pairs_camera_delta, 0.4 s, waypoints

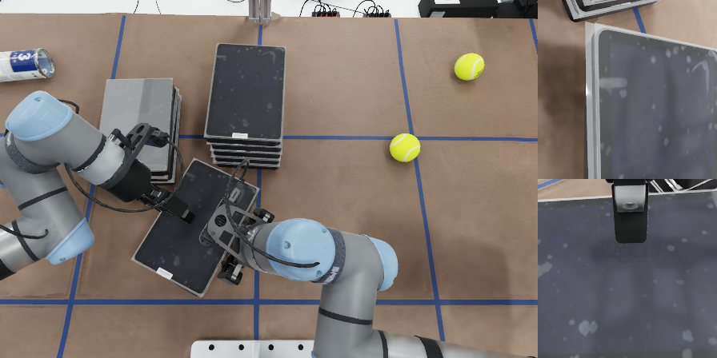R -68 133 711, -36 14 92, 47 -83 31, 88. L -181 74 702, 50 54 67, 73 15 -67, 88. Camera 793, 2 -35 -94

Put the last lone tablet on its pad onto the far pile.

R: position x=-1 y=-39 z=-104 rotation rx=+0.2 ry=-0.8 rz=-0.1 grip=-1 | L: position x=+6 y=-38 z=-104 rotation rx=+0.1 ry=+0.7 rz=+0.1
